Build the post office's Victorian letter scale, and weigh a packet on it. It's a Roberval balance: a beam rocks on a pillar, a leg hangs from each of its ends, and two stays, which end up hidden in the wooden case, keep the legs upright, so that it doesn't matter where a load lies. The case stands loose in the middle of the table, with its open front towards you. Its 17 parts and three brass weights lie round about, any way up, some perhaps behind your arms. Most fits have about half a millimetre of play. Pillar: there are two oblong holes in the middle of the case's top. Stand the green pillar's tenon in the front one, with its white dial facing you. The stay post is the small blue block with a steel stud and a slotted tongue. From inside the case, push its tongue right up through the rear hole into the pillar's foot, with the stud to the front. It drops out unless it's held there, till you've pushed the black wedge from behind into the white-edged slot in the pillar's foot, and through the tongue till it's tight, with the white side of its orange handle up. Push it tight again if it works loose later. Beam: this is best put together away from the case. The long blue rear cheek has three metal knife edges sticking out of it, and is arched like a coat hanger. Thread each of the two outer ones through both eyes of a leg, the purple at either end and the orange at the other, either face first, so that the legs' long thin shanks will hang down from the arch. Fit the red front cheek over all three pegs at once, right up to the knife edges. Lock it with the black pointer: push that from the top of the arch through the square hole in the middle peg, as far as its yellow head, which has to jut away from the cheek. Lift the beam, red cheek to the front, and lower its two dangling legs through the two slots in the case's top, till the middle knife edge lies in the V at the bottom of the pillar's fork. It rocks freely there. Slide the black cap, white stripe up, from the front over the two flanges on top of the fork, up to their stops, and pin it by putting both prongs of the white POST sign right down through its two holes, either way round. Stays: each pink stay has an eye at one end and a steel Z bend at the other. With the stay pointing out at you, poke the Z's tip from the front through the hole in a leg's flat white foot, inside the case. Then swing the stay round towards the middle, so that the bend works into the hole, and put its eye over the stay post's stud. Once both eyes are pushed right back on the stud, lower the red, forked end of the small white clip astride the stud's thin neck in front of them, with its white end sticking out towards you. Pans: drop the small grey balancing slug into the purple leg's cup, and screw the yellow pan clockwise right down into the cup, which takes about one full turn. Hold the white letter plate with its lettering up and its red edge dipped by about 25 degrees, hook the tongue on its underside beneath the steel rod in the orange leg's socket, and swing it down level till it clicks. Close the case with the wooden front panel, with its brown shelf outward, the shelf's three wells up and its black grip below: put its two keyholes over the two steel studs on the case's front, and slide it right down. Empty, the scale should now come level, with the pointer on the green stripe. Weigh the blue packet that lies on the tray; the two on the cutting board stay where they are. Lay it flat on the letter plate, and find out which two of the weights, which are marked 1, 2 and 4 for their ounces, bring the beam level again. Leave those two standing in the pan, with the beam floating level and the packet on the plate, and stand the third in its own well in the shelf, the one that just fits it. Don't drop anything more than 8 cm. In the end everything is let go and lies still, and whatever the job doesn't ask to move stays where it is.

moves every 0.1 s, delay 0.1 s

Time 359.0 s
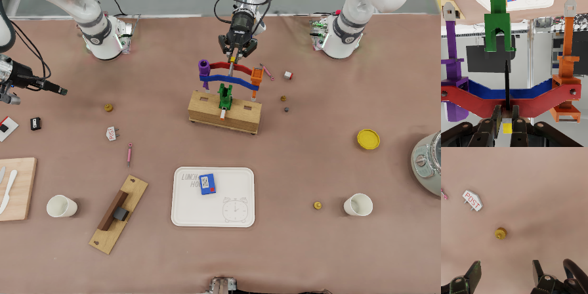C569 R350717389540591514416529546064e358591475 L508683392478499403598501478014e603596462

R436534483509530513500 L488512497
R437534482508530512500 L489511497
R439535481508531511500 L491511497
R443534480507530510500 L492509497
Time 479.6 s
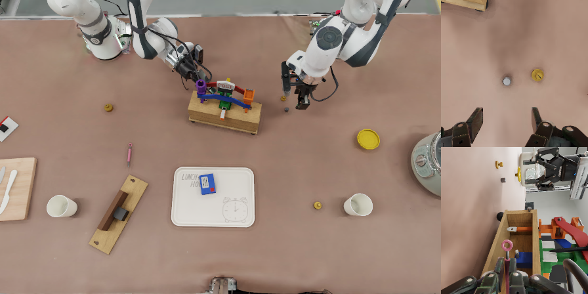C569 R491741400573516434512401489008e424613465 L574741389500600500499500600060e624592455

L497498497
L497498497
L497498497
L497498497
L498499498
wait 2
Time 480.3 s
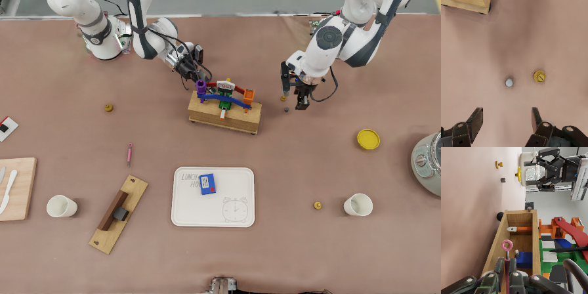C569 R491741400573516434512401489008e424613465 L573740389499600499500501600060e624592455

hold
hold
R499500499
R498500498
R497501497501500501492
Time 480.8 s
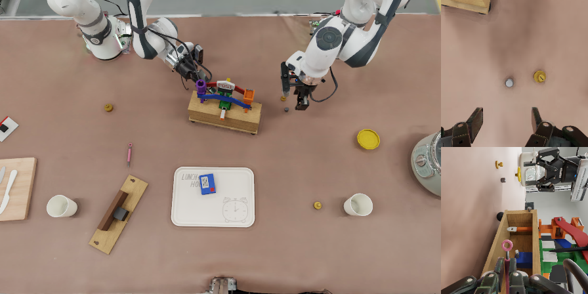C569 R491741400573516434512401489008e424613465 L573740388499600499500501600060e623592454

R496501496
R497501496501502502492
R497501495501503502492e498498506
R498501494501506502492e499499508
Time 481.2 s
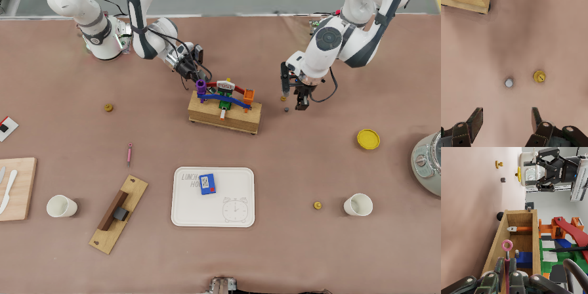C569 R491741400573516434512401489008e424613465 L573740389500600500500500600060e623592454

R501500494501508502492
R504500496501510502492
R506500497500510502492
R506501497499510502492
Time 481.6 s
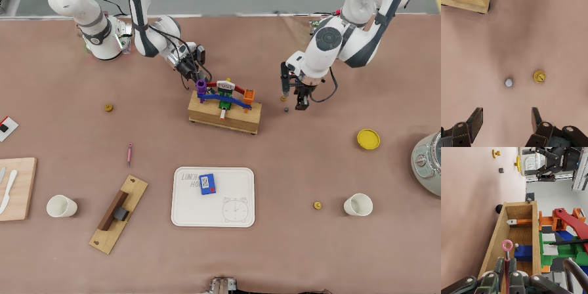C569 R491740398567517428510401487008e424613467 L573740389500600500500500600060e623592454

R506502497499510502492
R506503497499510503492
R506504497499510503492
R507503496499510503492
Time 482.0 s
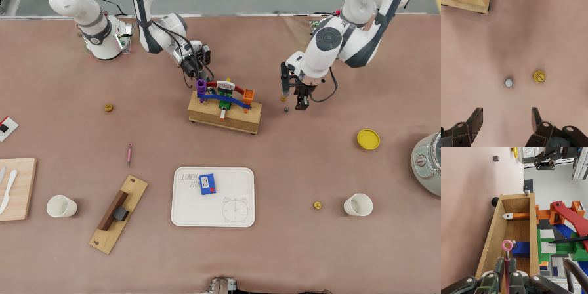C569 R492740397557516420508401486008e425614468 L573740389500600500500500600060e623592454

R507503496499510503492
R507503496499510503492
R507503496499510503492
R507503496499510503492
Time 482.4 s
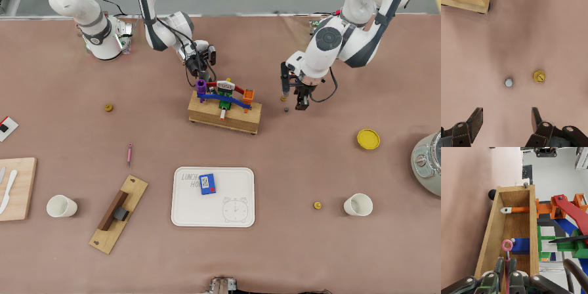C569 R493740395549516414507401486008e427616469 L573740389500600500500500600060e623592454

R507503496500510503492
R507502496500510502492
R507502496500510502492
R507502496499509503492
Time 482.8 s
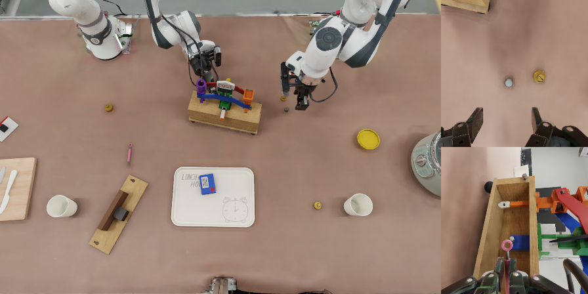C569 R493740394539515409505401486008e428618470 L573740389500600500500500600060e623592454

R508503495499509503492
R508502495499510503492
R508502495499510502492
R507502495499510502492
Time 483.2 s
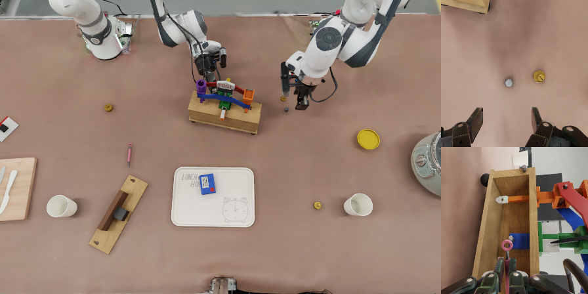C569 R494740392528515405504401485008e430620470 L573740389500600500500500600060e623592454

R507502495499510502492
R506502494499510502492
R506501494499510502492
R506501493499510503492
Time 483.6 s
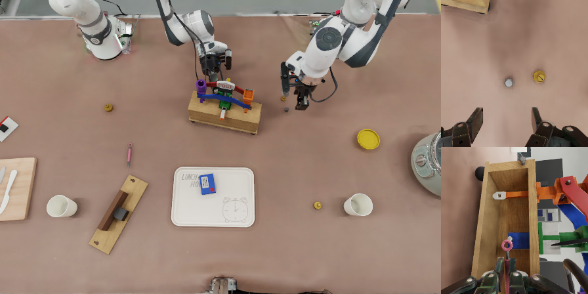C569 R495740391519515403502401486008e432622470 L573740389500600500500500600060e623592454

R506501493499511503492
R506501492499511503492
R506501492499511502492
R506501492500509502492
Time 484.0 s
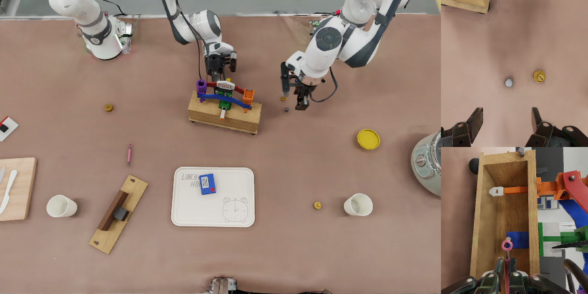C569 R496740390507513401501401487008e435626471 L573740389500600500500500600060e623592454

R505501492500508502492
R504501493500505502492
R504501495501503502492
R503501496501502502492
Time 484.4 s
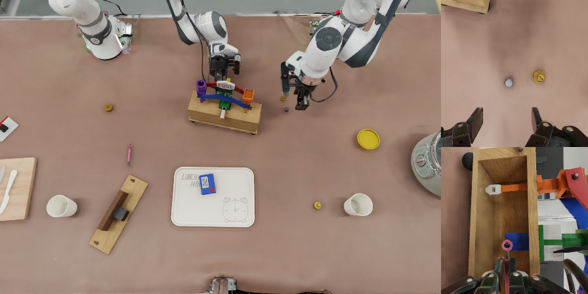C569 R496740389502513401500401487008e436628470 L573740389500600500500500600060e623592454

R502501498501502503492
R502500498501501503492
R502501498
R502501498
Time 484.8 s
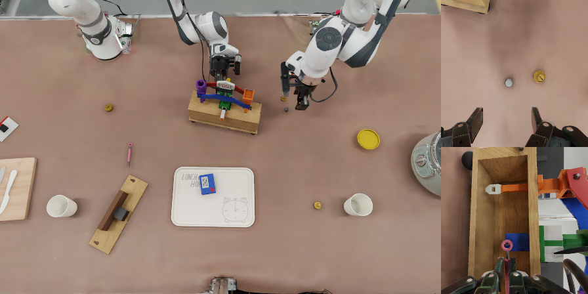C569 R496740389501513401500401487008e436628470 L573740389500600500500500600060e623592454

R502500498
R502500498
R503500498
R502500498
R502500498
R502500498
R502500498500501502492
R502500497
R501500497499502501492
R501500497498502501492
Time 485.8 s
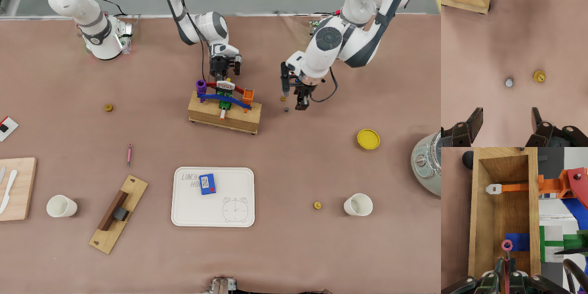C569 R496740389501513401501401487008e437628470 L573740389500600500500500600060e623592454

R501500497498502501492
R502500497498502501492
R502500498
R502500498
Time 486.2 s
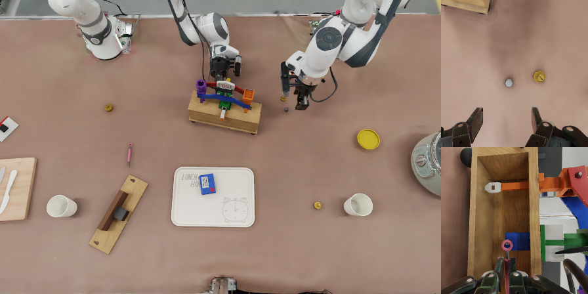C569 R496740388500511401501401489008e437630470 L573740389500600500500500600060e623592454

R502500499
R502500499
hold
hold
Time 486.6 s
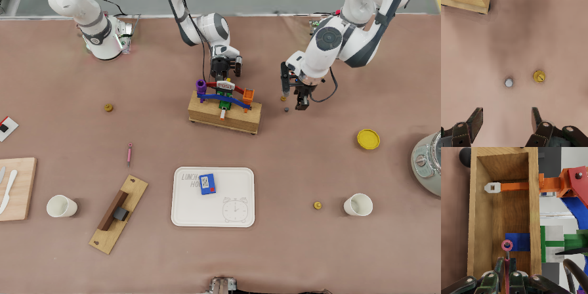C569 R496740388499510401501401490008e438630470 L573740389500600500500500600060e623592454

hold
hold
hold
hold
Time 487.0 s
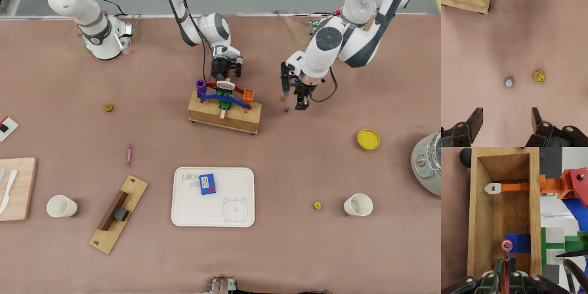C569 R496740388498510401501401490008e438631469 L573740389500600500500500600060e623592454

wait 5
R499499500500501500492
R499499499501502500492
hold
R501499499501502500492
R501499498
R501500498500502500492
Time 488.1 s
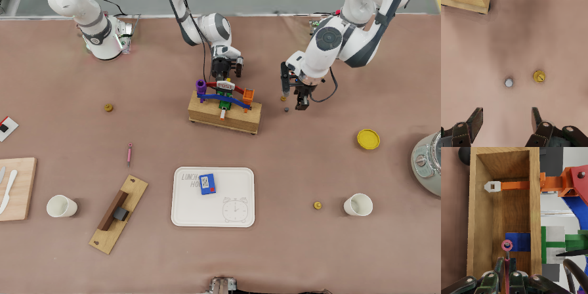C569 R496740388497511401501401489008e438631469 L573740389500600500500500600060e623592454

R500500498
R500500498500503500492
R500500498
R500499497
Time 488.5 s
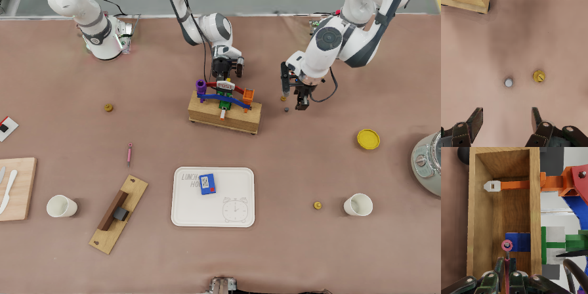C569 R496740388495511401501401489008e438631469 L573740389500600500500500600060e623592454

R500500497500503500492
R499500497
R499499497499503500492
R499499497
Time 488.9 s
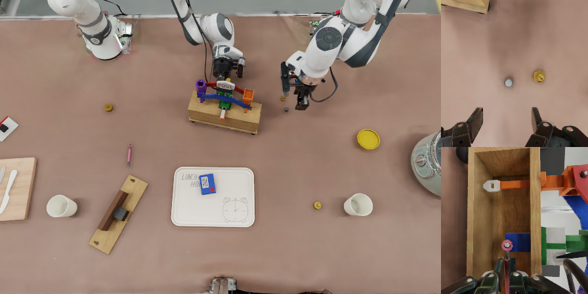C569 R496740387493512401501401488008e438631469 L573740389500600500500500600060e623592454

R499499497499503500492
R499499496
R499499496500503500492
R499499496
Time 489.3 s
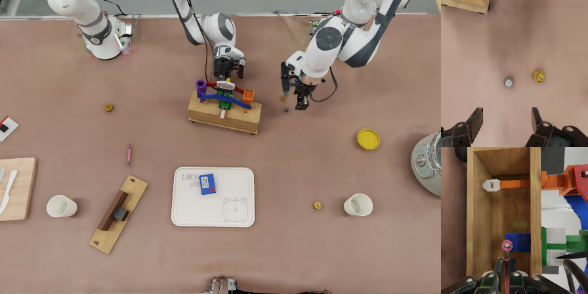C569 R496740387491511401501401489008e439632469 L573740389500600500500500600060e623592455

R499499496500503499492
R499499497
R499499498
R499499498
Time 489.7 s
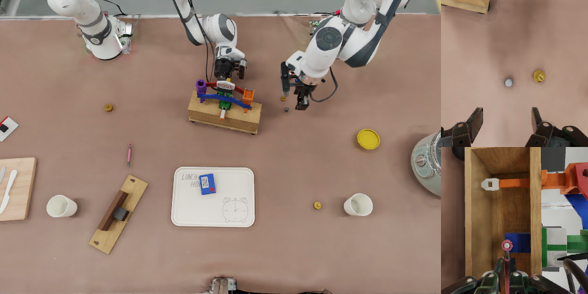C569 R496740387489512401500401488008e439633468 L573740389500600500500500600060e624592455

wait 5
R499499499499501500492
hold
R499499498499502500492
R499499498499503501492
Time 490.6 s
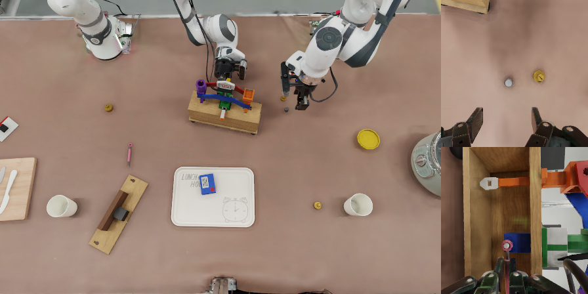C569 R496740386488511401500401489008e439633468 L573740389500600500500500600060e624592455

R499499498499503501492
R499499497499503501492
R499499496499503500492
R499499496499503500492
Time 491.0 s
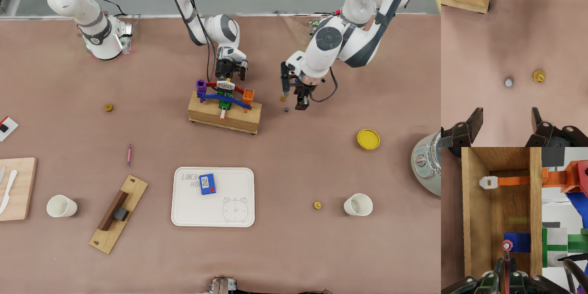C569 R496740386485511402500401489008e440634468 L573740389500600500500500600060e624592455

R499499495499503500492
R498499495499503500492
R498499494499503500492
R498499493499503500492
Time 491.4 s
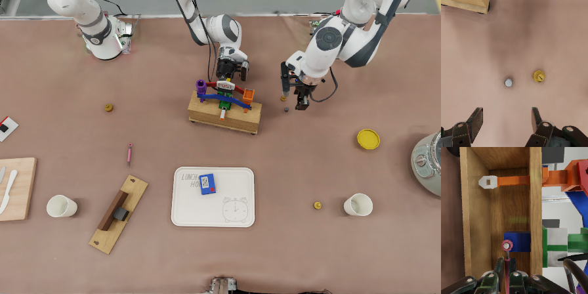C569 R496740387483510402499401490008e441636468 L573740389500600500500500600060e624592455

R498499493499504501492
R498499493499504501492
R498499494499504501492
R499499496498503500492
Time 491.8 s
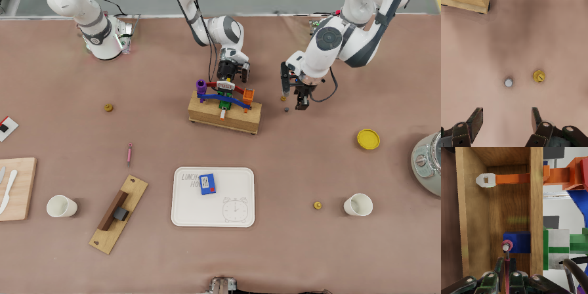C569 R496740385479510403500400490008e441637468 L573740389500600500500500600060e624592455

R499499498498503500492
R499499498499503500492
R499499498
R499499497499503501492
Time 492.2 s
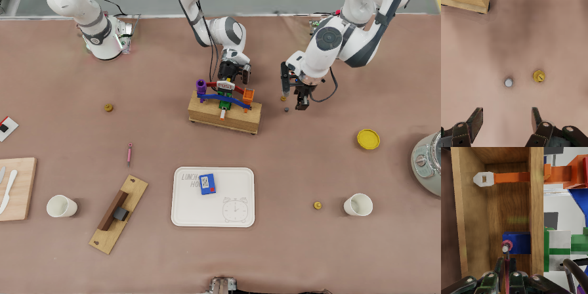C569 R496740385476509403499400491008e442639467 L573740389500600500500500600060e624592455

R499499497
R499499497
R499499497
R499499497
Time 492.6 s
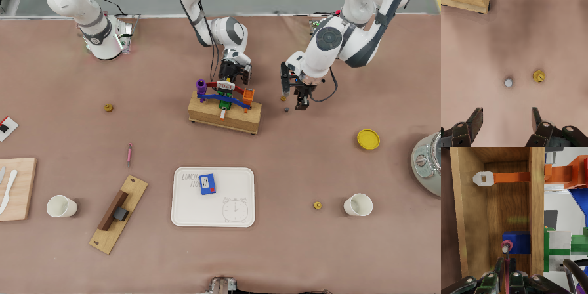C569 R496740385475508404499400491008e442640467 L573740389500600500500500600060e624592455

R499499497
R499499497
R499499497
R499499497
R499499497
R499499497
R499499497
R499499497
R499499497
R499499497
R499499497
R499499498
R499500499
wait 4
R499500499500500500514
R499500499500500500508
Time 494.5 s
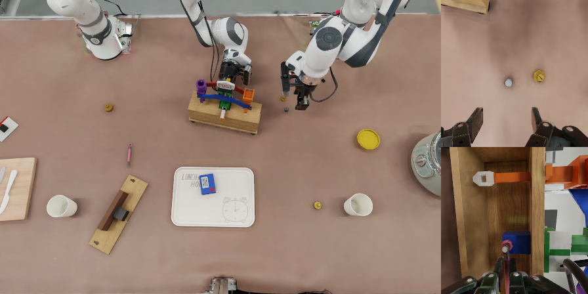C569 R496740385474508404500400492008e442640467 L573740389500600500500500600060e624592455

R499500499500500500508
R502502502
R505503507
R505503507
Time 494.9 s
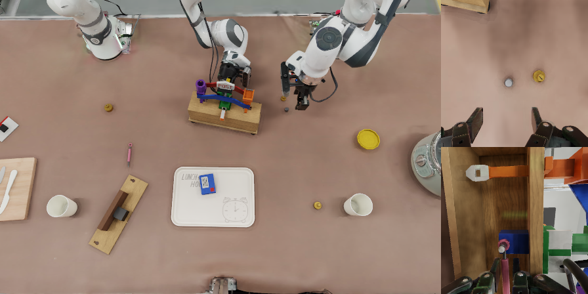C569 R494740383473507404500400493016e443640467 L573740389500600500500500600060e624592455

R505503507
R505503507
R505503507
R505503507
R505503507
R505503507
R505502507
R504501506
R502500504
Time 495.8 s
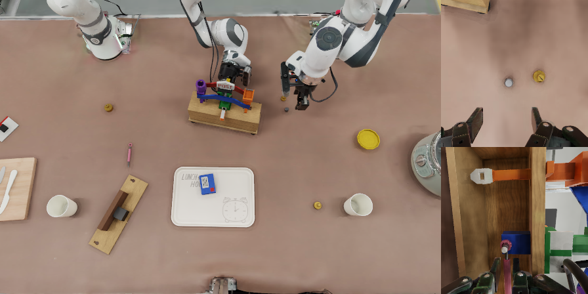C569 R495740384474508404500400492016e443640467 L573740389500600500500500600060e624592455

hold
hold
hold
L493506499500501500482
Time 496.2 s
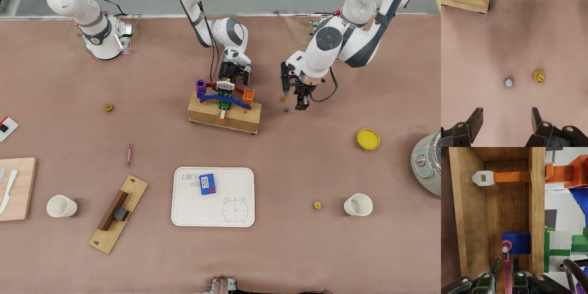C569 R495740384474508404500400492016e443640467 L573740389500600500500500600060e623592455

L486512499500502500482
L481519499500503499482
L478525499501503499500
L479526498502503499500
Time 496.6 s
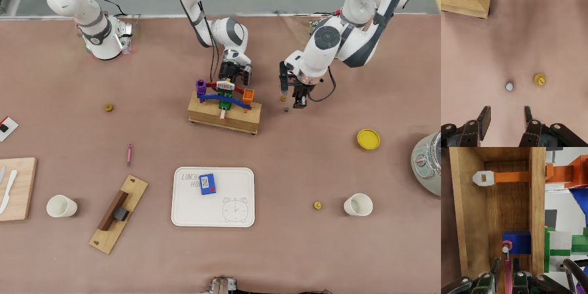C569 R495740385474508404500400492016e443640467 L571741389499600499502501600042e622592454

L483527496
L487525494
L490523494
L492521495
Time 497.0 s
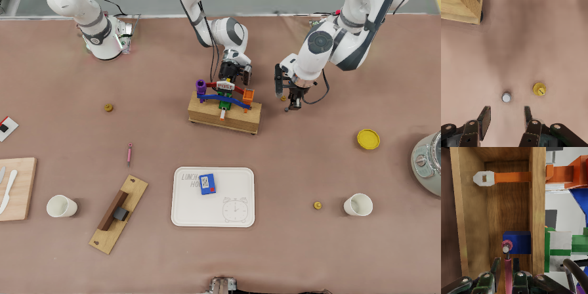C569 R495740385474508404500400492016e443640467 L568746389499600499503501600042e617594450

L492518495
L492517496
L492517496
L492518496
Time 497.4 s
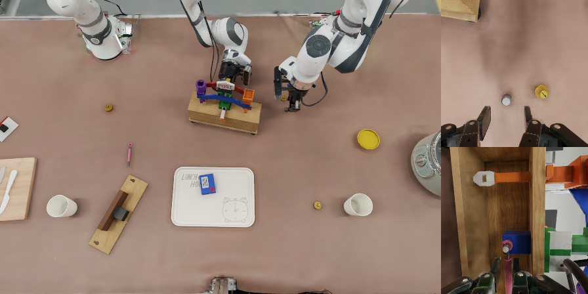C569 R495740385474508404500400492016e443640467 L568749389499600499503501600042e615595448

L492516496
L492514496
L492511495
L492510495
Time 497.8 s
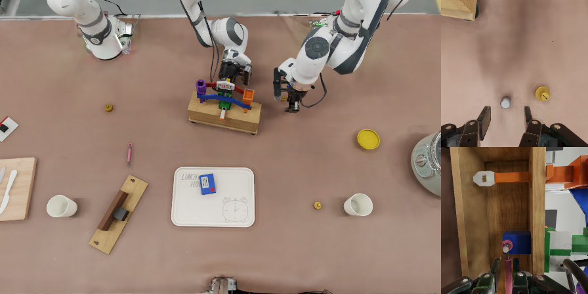C569 R495740385474508404500400492016e443640467 L568751389499600500504500600042e613596446

L494509496
L495508497
L496507498
L496506498
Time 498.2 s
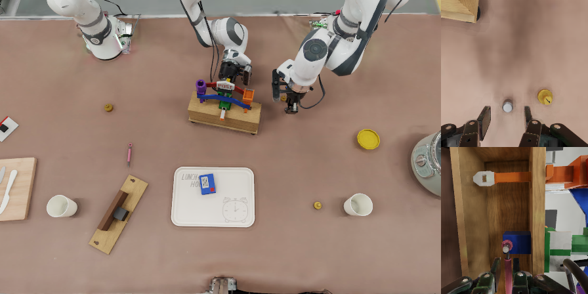C569 R495740385474508404500400492016e443640467 L567752388499600500504500600042e612596445

L496505499
L497506499
L497505499
L498505499
L498504499
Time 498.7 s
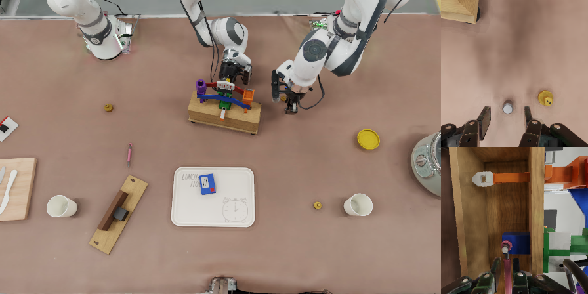C569 R496740385474508404500400492016e442640467 L567752388499600500504500600042e611596445

L498504499
L498504499
L498504499
L498504499
L498504499
L498503499
L499502500
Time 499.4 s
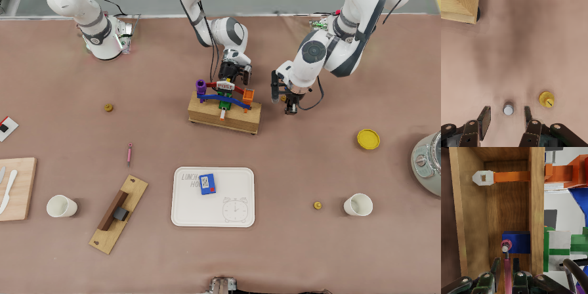C569 R495740385474508404500400492016e442640467 L566753388500600500504500600042e610597444

hold
hold
hold
L500498500
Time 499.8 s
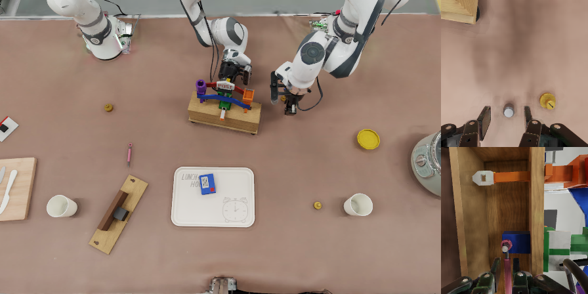C569 R495740385474508404500400492016e442640467 L566754388500600501504499600042e610597444

L500498500
L500498500
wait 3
L500501501
L500503501
L500505501
L501507501
L501507501
L501506501
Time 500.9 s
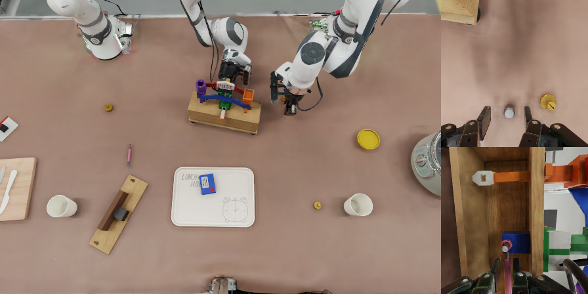C569 R495740385474508404500400492016e442640467 L566754388500600501504499600042e609597443

L501505501
L501503501
L501503501
hold
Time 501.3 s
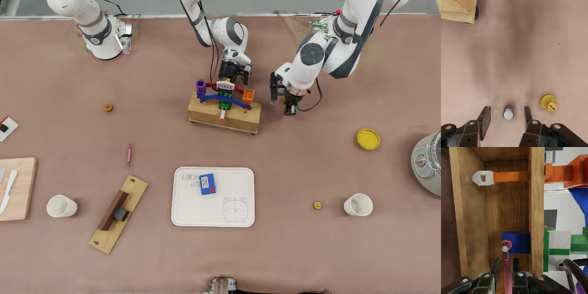C569 R495740385474508404500400492016e442640467 L566755388500600501504499600042e609598443

hold
hold
hold
hold
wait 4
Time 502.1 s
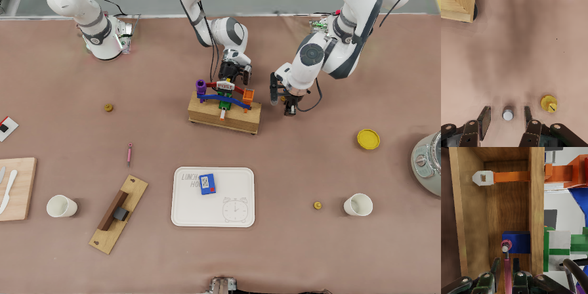C569 R495740385474508404500400492016e442640467 L566756388500600501504499600042e608598442

hold
L500499500500501500460
L500499500500501500460
L500499500500500500460
L501499500500500500474
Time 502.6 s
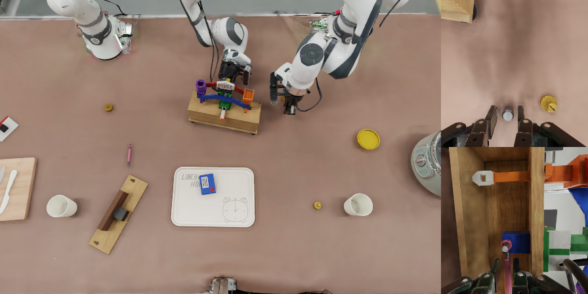C569 R495740385474508404500400492016e442640467 L566756388500600501504499600021e608598442

L501499500500500500485
L501499500500500500485
L501499500500500500485
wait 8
R501500505
R503499510
R504498516
R505497521
